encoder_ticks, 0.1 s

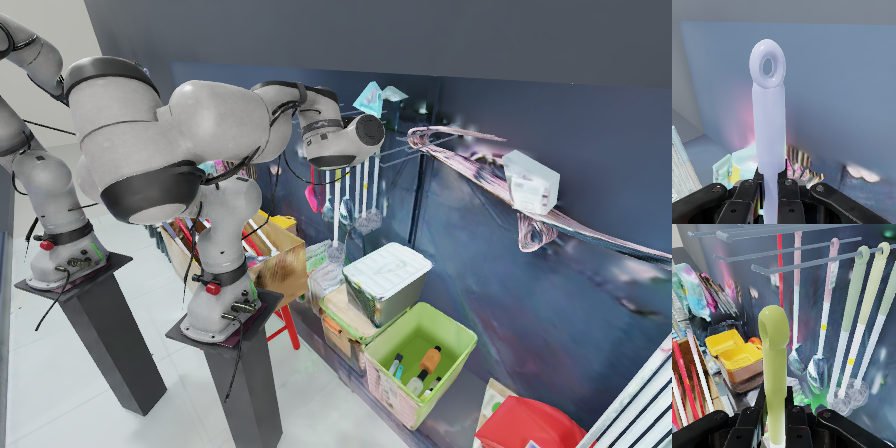R joints 10 -59 -63 -158 13 141 -84, 378 -511 1095, 75 44 -49, 50 -87 -1, 17. L joints -16 -16 27 -144 -13 203 17, 616 468 1245, 93 20 -31, 21 -98 0, 12. Camera -527 -805 1408, 82 28 -50, 32 -95 0
2162,1378,1327,256,2191,3652,1088,17,1863,1863,2352,406,1902,4357,2241,12

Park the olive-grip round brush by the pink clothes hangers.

2136,1377,1293,298,2166,3590,1061,0,1890,1853,2361,398,1903,4357,2248,1
